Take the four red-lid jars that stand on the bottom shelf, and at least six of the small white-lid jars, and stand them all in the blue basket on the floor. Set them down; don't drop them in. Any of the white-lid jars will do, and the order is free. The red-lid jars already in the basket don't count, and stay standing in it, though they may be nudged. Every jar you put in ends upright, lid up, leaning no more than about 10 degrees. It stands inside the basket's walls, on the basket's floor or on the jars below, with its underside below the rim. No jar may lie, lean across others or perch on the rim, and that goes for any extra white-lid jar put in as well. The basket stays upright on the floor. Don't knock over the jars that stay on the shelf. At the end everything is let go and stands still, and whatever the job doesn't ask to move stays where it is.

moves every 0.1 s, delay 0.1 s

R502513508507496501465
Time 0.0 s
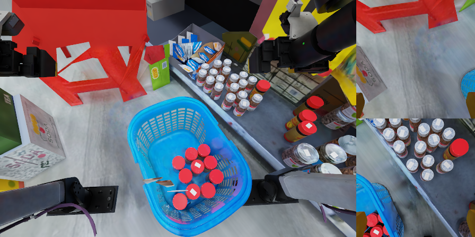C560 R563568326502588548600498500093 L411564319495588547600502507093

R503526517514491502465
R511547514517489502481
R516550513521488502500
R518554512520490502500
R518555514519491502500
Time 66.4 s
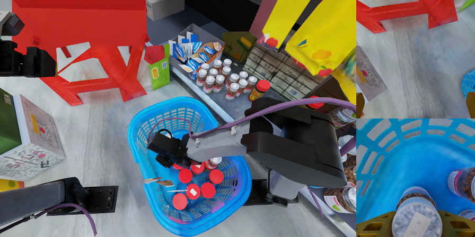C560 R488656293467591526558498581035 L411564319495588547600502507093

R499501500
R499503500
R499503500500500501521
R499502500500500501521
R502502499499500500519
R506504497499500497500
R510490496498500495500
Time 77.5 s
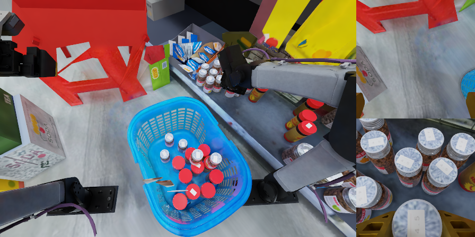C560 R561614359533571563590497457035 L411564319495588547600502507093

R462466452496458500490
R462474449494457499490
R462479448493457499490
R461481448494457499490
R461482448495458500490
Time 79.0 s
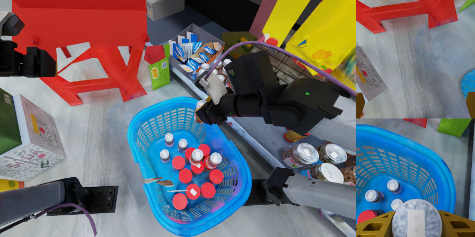C560 R517597310446573541558497582035 L411564319495588547600502507093

R455513449502457508490
R457517451501458508490
R463521452501461507490
R468521452501462507490
R476523455501465508490
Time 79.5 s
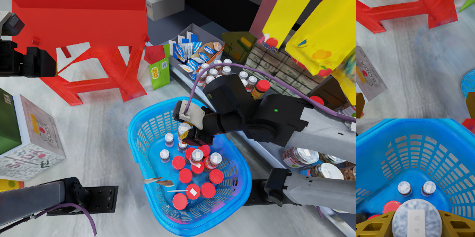C560 R504606294433573514516497599035 L411564319495588547600502507093

R481527458501468509490
R487532467500475508490
R491533474499482508490
R492528482498488508490
R493523485498491508490
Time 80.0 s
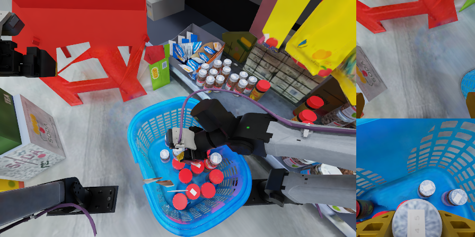C560 R502622285433574498494497600035 L411564319495588547600502507093

R495518486497492507490
R497516486496493505490
R498508486496493505490
R497502487497493505490
R497497487497493506490
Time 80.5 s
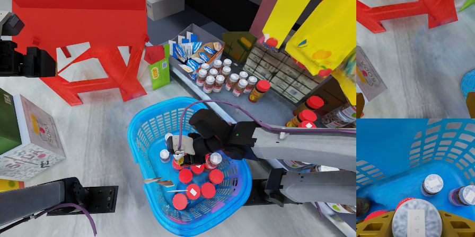C560 R502629284433574497493497600035 L411564319495588547600502507093

R497497487497493506490
R498498486496493505490
R498498486496494505490
R499498487496494504490
R499497490497496504490
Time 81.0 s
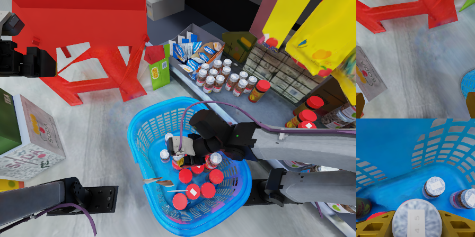C560 R501630282432573494490499599035 L411564319495588547600502507093

R498496494498497503490
R498496497
R499496499
R499497500
R500497501
